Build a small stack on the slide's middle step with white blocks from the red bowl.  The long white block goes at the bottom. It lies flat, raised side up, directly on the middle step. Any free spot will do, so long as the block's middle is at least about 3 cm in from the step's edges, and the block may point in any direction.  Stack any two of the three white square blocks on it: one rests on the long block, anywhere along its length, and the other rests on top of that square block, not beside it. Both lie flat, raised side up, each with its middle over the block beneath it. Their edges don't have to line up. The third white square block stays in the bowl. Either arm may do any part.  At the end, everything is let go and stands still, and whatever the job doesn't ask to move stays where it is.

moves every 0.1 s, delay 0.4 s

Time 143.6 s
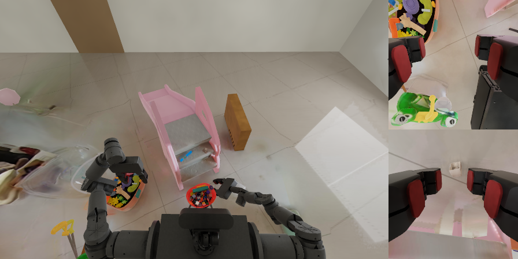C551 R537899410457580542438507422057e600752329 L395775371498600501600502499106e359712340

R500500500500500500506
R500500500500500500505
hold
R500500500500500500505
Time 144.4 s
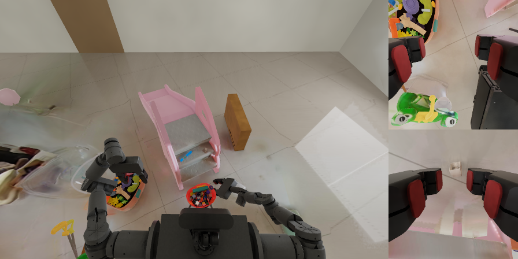C551 R537899410457580542438507422061e600752329 L395775371498600501600502499106e359712340

hold
hold
R500500500500500500505
R500500500
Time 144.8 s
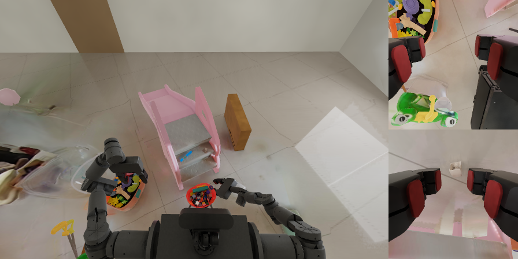C551 R537899410457580542438507422058e600752329 L395775371498600501600502499106e359712340

hold
R500500500500500500506
hold
hold
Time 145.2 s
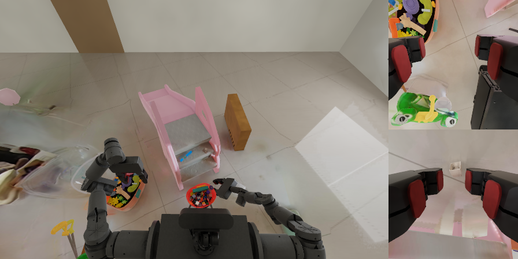C551 R537899410457580542438507422057e600752329 L395775371498600501600502499106e359712340

R500500500500500500507
hold
hold
R500500500500500500507
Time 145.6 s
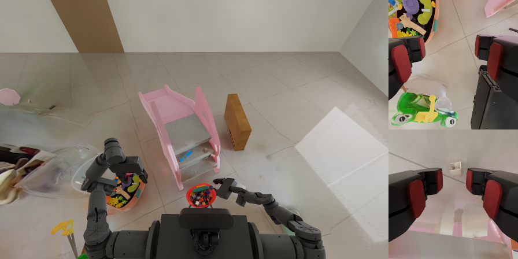C551 R538899410457580542438507422058e600752329 L395775371498600501600502499106e359712340

hold
hold
R500500500500500500507
hold
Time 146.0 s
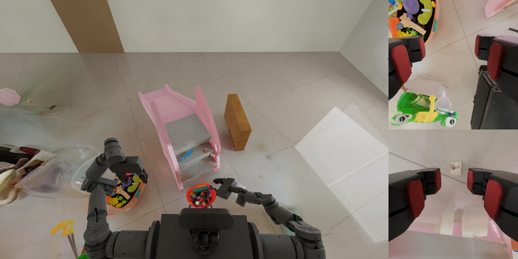C551 R538899410457580542438507422060e600752329 L395775371498600501600502499106e359712340

hold
R500500500500500500507
hold
hold
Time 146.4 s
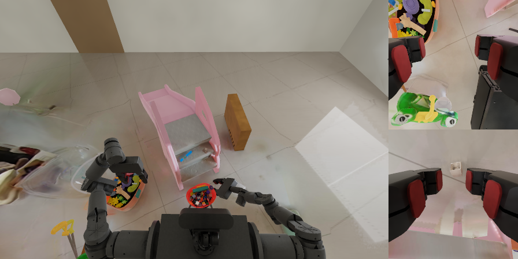C551 R538899410457580542438507422058e600752329 L395775371498600501600502499106e359712340

R500499500500500500508
hold
hold
R500500500500500500506
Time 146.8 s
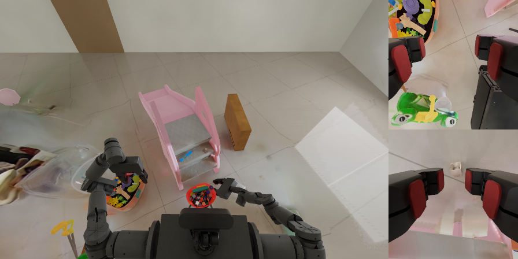C551 R538899410457580542438507422058e600752329 L395775371498600501600502499106e359712340

hold
hold
R500500500500500500508
hold
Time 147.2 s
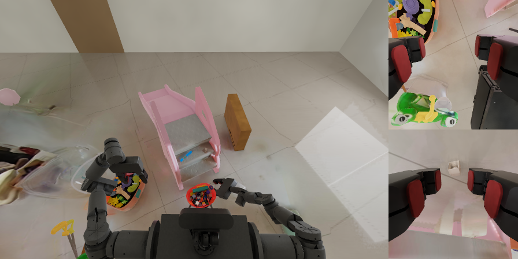C551 R537899409456580542438507422063e600752329 L395775371498600501600502499106e359712340

hold
R500500500500500500507
hold
hold
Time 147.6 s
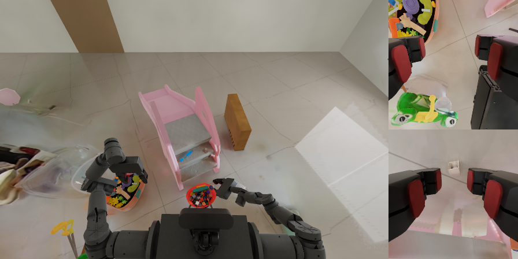C551 R537899409456580542438507422063e600752329 L395775371498600501600502499106e359712340

R500500500500500500507
hold
hold
R500500500500500500507
